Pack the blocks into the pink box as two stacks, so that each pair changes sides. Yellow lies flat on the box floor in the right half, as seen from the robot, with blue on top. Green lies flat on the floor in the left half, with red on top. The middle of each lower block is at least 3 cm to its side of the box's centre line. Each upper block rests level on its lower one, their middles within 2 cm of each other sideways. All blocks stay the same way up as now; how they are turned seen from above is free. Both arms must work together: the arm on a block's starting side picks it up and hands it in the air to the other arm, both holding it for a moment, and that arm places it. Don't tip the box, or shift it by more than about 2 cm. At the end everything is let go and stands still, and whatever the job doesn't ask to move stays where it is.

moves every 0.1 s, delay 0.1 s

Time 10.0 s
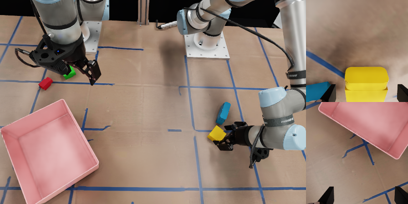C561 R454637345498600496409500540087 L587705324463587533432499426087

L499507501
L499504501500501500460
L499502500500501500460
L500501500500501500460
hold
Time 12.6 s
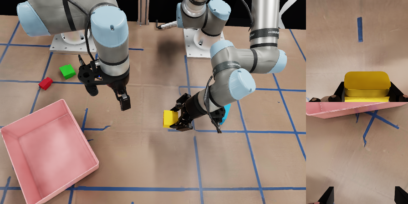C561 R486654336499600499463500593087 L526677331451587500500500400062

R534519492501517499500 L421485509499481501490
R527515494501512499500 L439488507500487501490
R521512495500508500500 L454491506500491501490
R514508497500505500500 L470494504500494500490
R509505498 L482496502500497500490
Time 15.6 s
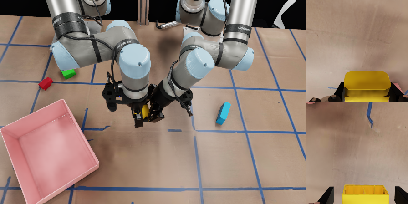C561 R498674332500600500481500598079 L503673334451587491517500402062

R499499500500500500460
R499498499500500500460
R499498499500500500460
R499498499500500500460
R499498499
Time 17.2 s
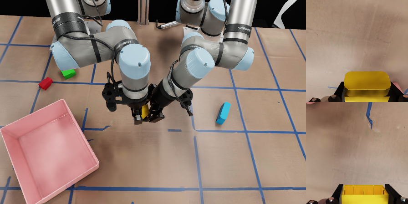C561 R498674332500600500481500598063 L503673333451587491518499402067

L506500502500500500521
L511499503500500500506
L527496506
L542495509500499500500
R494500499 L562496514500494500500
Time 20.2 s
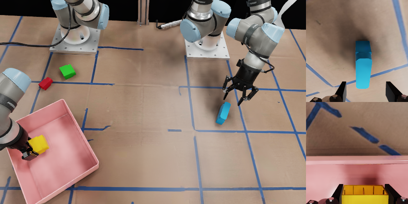C561 R398702306500600500444500583063 L601686355478587455590499456060

R499513501
R499508501
R499506501
R499504501
R500504501
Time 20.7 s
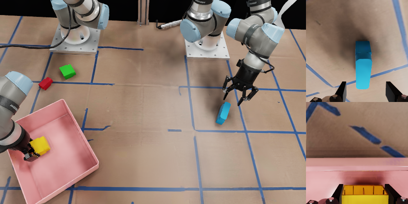C561 R398705306500600500444500583063 L601686355478587455590499456060

R500503501
R500502501
hold
hold
hold
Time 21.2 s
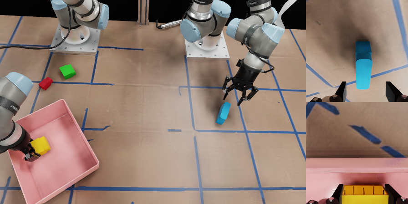C561 R398706306500600501444499583063 L601686355478587455590499456060

R500500500
R500501500
R500502500
R500503500
R500503500
R500504500
R500504500
R500504500
R500504500
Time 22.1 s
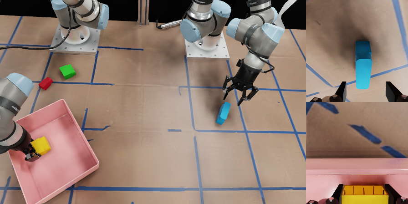C561 R398707306500600501444499583063 L601686355478587455590499456060

R500504500
R500504500
R500500500
hold
R500499501
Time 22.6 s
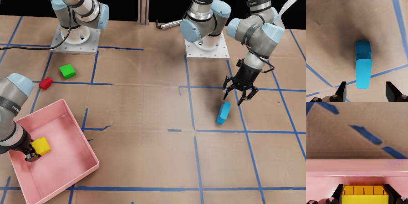C561 R398707306500600500444500583063 L601686355478587455590499456060

R500498501
R500497500
R500496500
R500495499
R500495499
R500495498
R500495498
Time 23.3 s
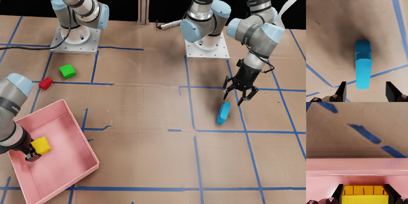C561 R398707307500600501444499583063 L601686355478587455590499456060

R500495498
R500496498
R500497498
R500498499
hold
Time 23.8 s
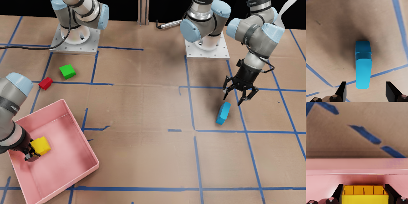C561 R398706306500600501444499583063 L601686355478587455590499456060

hold
hold
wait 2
R500501500499500500522 L499506500
R500502500499500499522 L499512500
R501503500499500499522 L499526500
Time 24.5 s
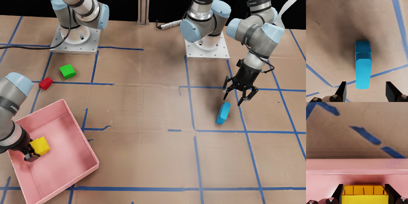C561 R398706306500600500444500583063 L601687355478587455590499456060

R501502501499500499522 L498538500
R500495501500500500522 L498542500
R500489500500500500507 L499542501
R499470500 L499536501
R499453500 L499531501
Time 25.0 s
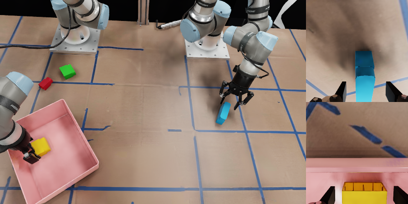C561 R398705306500600500444501583084 L601697355478586455590499456060

R499429499 L499524501
R499410499 L499518501
R499400500 L499512501
R499396500 L500507501
R499405500 L500504501500499500460
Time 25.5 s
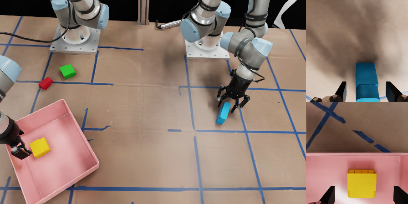C561 R398681306500600500444501583085 L600703355478586455590499456060

R499415501 L500502501500499500460
R499435501 L500501501500499500460
R499451501 L500500501
R499468500 L500500500500500500460
R499481500 L500500500500500500468
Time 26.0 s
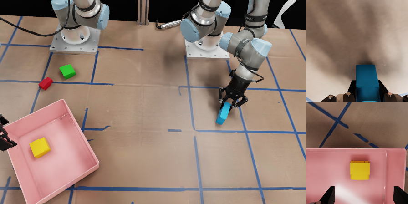C561 R398660306500600500444501583085 L600704355479586454590499456031

R499489500 L500500500501500500469
R499494500 L500500500501500500469
R499496500 L500500500501500500469
R499498500
hold
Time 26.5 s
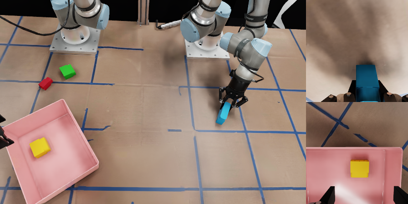C561 R398658306500600500444501583085 L600704355479587455590500456031

hold
hold
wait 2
R503502502501500500475 L500494500
R506503504501500500475 L500488500
R514503506501500500475 L494473499499501500490
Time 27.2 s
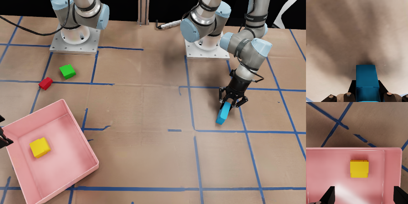C561 R398657306500600500444500583085 L600703355478587455590500456031

R523502509 L488459497499503500490
R535502513501501500484 L466449493499505500490
R545501515 L446443489499508500490
R557500518 L426447485500510500490
R566499521 L412451482500513500490
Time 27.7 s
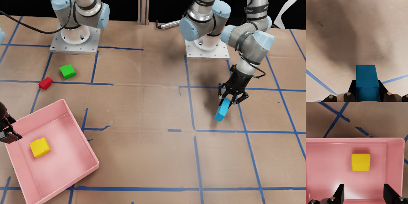C561 R407657309500600500444500583060 L592690354476587456588500452031

R573499524500502500500 L402459481500515500490
R577499526 L397465480500516500490
R580499527 L394471480500518500490
R581499527500503500500 L392475480500519500490
R581499527 L391479480500519500490
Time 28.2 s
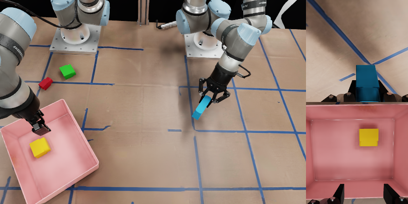C561 R429657315500600500446500584060 L562679348470587461579500439031

R581499527 L390481480500520500490
R581499527500503500500 L390483480499520501490
R581499527 L390485480499519501490
R578499526 L389486480500518501490
R575499525 L389487480500517500490
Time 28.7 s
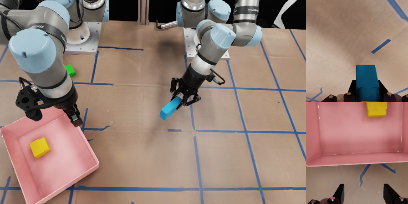C561 R454656322500600500448500585060 L529674343462587467565500424031

R567499523500502500500 L393488480500515500490
R560499521 L397489481500514500490
R550500517 L410491484500511500490
R542500514 L421492486500508500490
R532501511 L440494489500506500490
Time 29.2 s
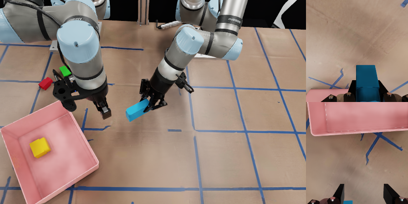C561 R472655328500600500449500586060 L499671338458587473553500415031

R524501508 L455495492500504500490
R516501506 L471497495
R510502503 L483498497
R506502502 L491499498
R503502501 L495499499
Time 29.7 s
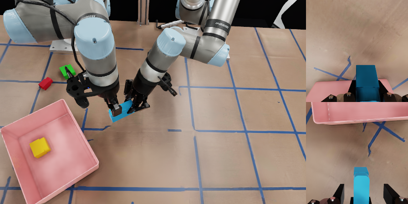C561 R477655330500600500449500586060 L488670336457587475551500414031

R502502501 L498500499
R502502501
R501502501
hold
hold
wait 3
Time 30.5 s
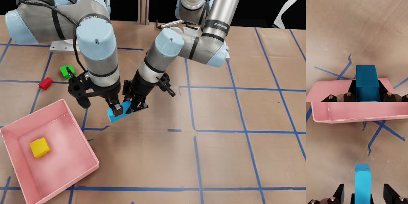C561 R478655330500600500449500586060 L488670336457587475550500414031

hold
R500505500
R500510500
R500520500
R500529500
R500532500
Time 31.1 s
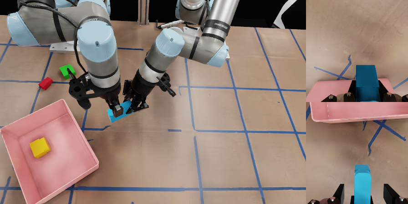C561 R478659330500600500449500586060 L488670336457587475550500414031

R500532500
R500528500
R500524500
R500518500
R500514500
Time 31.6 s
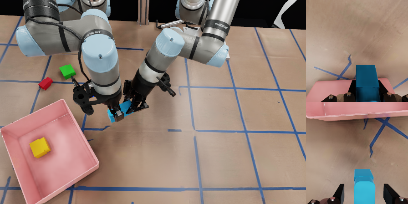C561 R478667330500600500449500586060 L488670336457587475550500414031

R500510500
R500506500
R500503500500501500460
R500501500500501500460
R500500500500501500460
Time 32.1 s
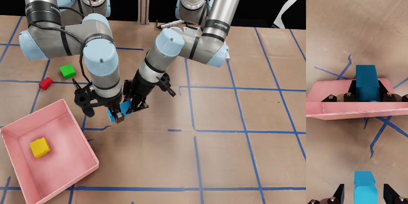C561 R478670330500600500450500586060 L488670336457587475550500414031

R500499500
R500499500500500500460
R500499500500500500465
R500499500500500500469
R500499500500500500469
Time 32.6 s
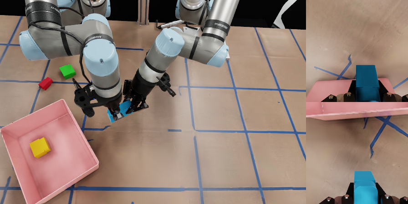C561 R478670330500600500450500587031 L488670336457587475550500414031

R500499500500500500469
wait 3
L500500500500500500529
L500500500500500500529
L500500500500500500529
L500500500500500500529
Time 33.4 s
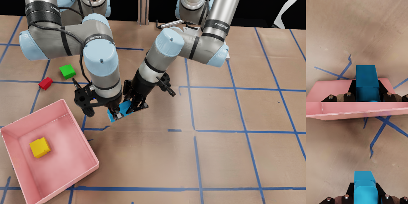C561 R478670330500600501450499587031 L488670336457587475550500414037

L505499503500500500523
L511498507500500500509
L525495516501500498500
L538493524502500496500
R497494498 L550487531508500487500
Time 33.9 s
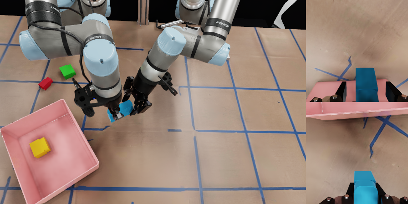C561 R478670330500600500450500587031 L491669338458587475550500414060

R493490497 L559483536514500478500
R476487491 L560478538518500471500
R459486486 L560474537520500467500
R435491478500499500490 L554472534518500469500
R416496472500498500490 L548472531516500473500
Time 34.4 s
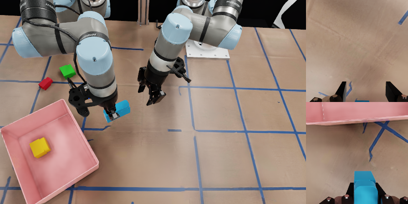C561 R472666328500600500450500587031 L509664348482598489551500414060

R401504467 L538476525512501480500
R392510465501497500490 L529480519508500486500
R388515464501497500490 L519487512505500492500
R386519463501496500490 L511491507503500496500
R386525464501496500490 L506495504
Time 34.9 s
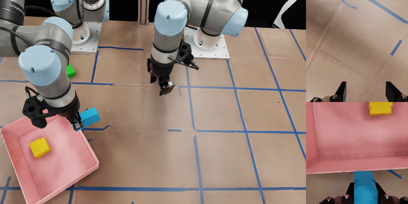C561 R441668318500600500448500585031 L518658354499600499551500414060

R386528463500497500490 L503497502
R392534465 L502498501
R398539467500498500490
R415543473
R431547478
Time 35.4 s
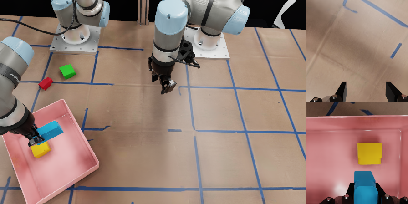C561 R409677308500600500445500584031 L519658354500600500551500414060

R453545485
R470543491
R483537495
R491532499
R496526501
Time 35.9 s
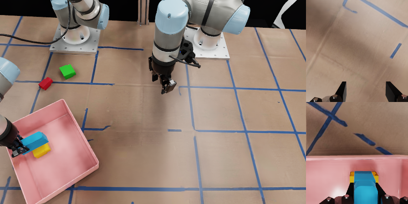C561 R397688304500600500445500583031 L519658354500600500551500414060

R498520502
R499514502
R499509502
R499507502
R499505502
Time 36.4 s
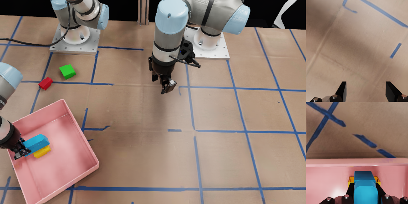C561 R397692304500600500445500583031 L519658354500600500551500414060

R500504502
R500502502
hold
hold
hold
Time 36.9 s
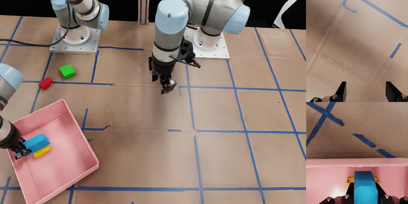C561 R397694304500600500444500583031 L519658354500600500551500414060

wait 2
R500500499
R500501499500499500490
R500502499
R500503499
R500504499
R500504499
R500505499
R500505500
R500504500
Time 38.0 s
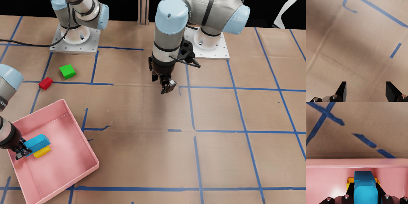C561 R397694304500600500444500583031 L519658354500600500551500414060

R500504500
R500505500
R500505500
R500500500
hold
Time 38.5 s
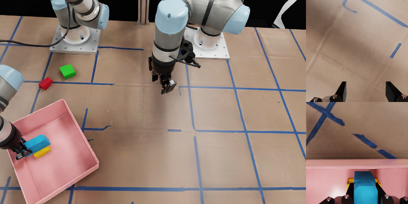C561 R397695304500600500444500583031 L519658354500600500551500414060

R500499500
hold
R500500500500500500522
R500501500500500500522
R500501500500500500522
R500501500500500500522
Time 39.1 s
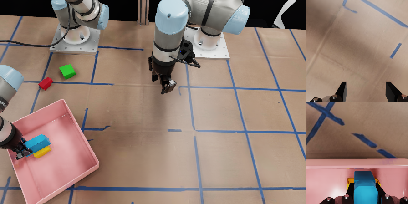C561 R397695304500600500444500583031 L519658354500600500551500414060

R500495500500500500522
R500489500500500500506
R500472500
R499455499
R500446505
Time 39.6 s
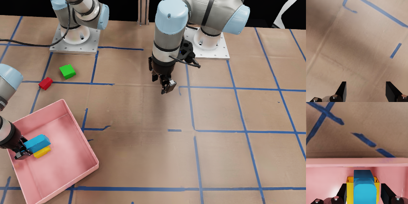C561 R397691304500600501444500583053 L519658354500600500551500414060

R501443511500500499500
R503451534502500497500
R505460555503500495500
R507475578505500492534
R509487595507500490534
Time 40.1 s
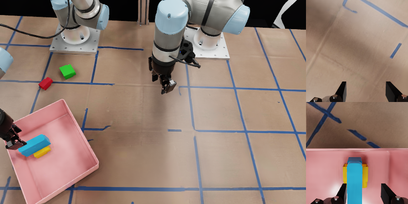C561 R398677313503600502444500583053 L519658354500600500551500414060

R510497605508501488534
R511504610510501486534
R512509612510501485525
R512513613511501484509
R512515613511500484500
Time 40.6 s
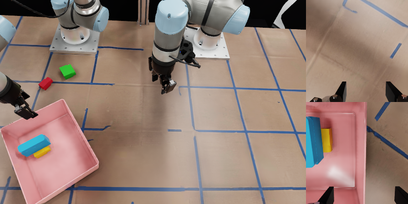C561 R401677345517598511444500583087 L519658354500600500551500414060

R513517612511500483500
R513519612511500484500
R513521612511501484500
R512524607510501486500
R512525603508501488500
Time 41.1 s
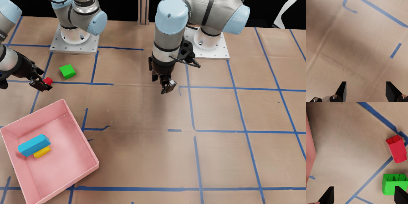C561 R405682379533592522445500583087 L519658354500600500551500414060

R510527588506500490500
R509528575505500493500
R507526554503500495500
R505524537502500497500
R503517522
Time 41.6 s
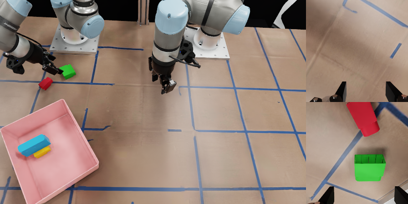C561 R408690402541587527445500584087 L519658354500600500551500414060

R501511512
R500506506
R500503503
hold
hold
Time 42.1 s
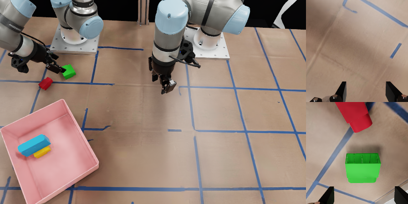C561 R409693405542587527445500584087 L519658354500600500551500414060

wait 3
R497503497
R495506494501500499500
R493517493
R492526493501499500500
R493531494
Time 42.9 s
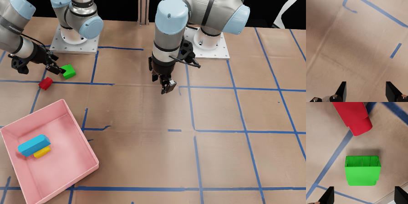C561 R408695404542586528445500583087 L519658354500600500551500414060

R495532496
R498529499
R500525500
R501520500
R501516500
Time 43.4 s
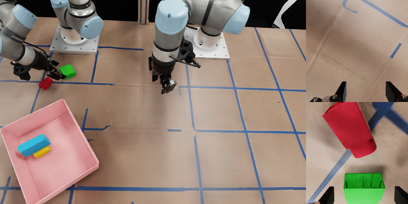C561 R406704403541587528444499583087 L519658354500600500551500414060

R501511500
R501507500
R501503500500500499460
R501501500500500499460
R501500500500500499460
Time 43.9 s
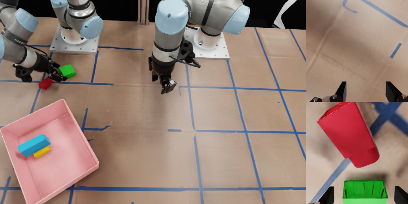C561 R406707403541586528444499583087 L519658354500600500551500414060

hold
R500499500500500500460
R500499500500500500460
R499499500500500500460
R499499500500500500460
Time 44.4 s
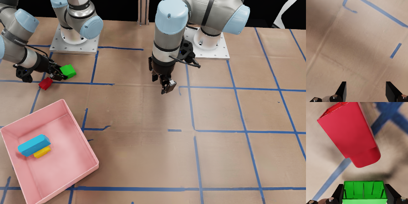C561 R407707403542586528444500583063 L519658354500600500551500414060

hold
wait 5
R500493500 L495500498500501500527
R500487500 L490501497499501500527
R502468497 L477501493499502501527
R504451493500502500490 L464502489499502501527
